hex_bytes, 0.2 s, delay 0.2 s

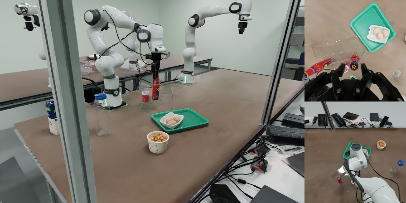R 26 354 1422, 0 100 1, -26 1 -97, 55. Camera 614, 0 36 93, 100 -1 0

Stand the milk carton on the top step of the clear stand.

7FC82E7137FF80282523B
